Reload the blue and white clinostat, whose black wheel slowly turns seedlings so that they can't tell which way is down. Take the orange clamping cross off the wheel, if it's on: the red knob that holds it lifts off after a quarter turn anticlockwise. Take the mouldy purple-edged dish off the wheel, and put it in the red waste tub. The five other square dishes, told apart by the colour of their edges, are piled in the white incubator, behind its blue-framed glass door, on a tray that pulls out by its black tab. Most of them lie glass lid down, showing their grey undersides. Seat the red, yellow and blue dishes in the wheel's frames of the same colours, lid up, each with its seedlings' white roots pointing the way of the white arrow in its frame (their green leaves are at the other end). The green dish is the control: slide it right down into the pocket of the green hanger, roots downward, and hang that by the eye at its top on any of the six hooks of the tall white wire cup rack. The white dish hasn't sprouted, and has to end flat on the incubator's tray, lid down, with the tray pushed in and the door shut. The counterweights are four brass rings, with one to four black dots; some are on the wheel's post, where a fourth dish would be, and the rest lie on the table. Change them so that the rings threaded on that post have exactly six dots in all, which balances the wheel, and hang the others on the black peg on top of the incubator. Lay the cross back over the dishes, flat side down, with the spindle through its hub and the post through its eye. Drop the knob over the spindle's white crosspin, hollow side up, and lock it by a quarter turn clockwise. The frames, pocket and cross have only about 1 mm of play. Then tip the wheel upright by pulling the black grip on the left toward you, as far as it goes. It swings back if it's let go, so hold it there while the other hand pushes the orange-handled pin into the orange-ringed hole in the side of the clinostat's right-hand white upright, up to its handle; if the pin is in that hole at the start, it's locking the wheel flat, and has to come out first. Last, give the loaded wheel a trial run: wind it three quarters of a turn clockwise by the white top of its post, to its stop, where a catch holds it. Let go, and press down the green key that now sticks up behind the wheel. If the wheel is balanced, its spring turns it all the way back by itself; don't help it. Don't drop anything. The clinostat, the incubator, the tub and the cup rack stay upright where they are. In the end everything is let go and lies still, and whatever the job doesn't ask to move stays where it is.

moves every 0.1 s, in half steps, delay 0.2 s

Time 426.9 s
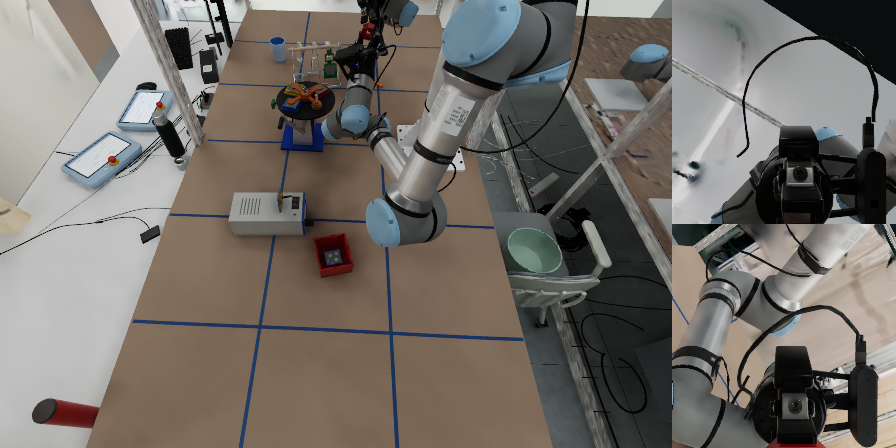C556 R521633517484531406449416481064 L522633520515469594585455472046

R500500500500500498460
hold
R498498502500500500460
R498500502500500500460
R498500502500500500460
